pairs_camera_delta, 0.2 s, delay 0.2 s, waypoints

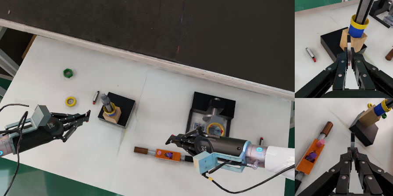R 89 139 792, -78 -5 63, -17 -94 -29, 6. L -219 69 828, 77 -27 58, 58 69 -44, 6. Camera 931, 0 -35 -94

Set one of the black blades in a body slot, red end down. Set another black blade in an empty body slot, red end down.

R: position x=-49 y=-25 z=-3 rotation rx=-5.4 ry=-7.0 rz=+10.3 grip=-6 | L: position x=+16 y=-1 z=-12 rotation rx=+7.2 ry=+4.1 rz=-5.8 grip=-6
